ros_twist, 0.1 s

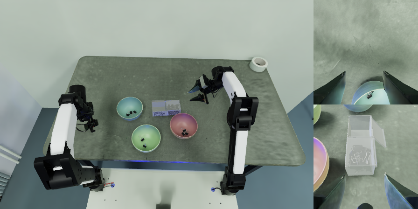R 446 -150 125, -5 77 -63, 100 7 0, 50. L 263 340 163, 24 0 -97, 88 41 22, 48. Camera -162 34 922, 56 0 -83, 2 -100 1

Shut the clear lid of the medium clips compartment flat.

finished: true
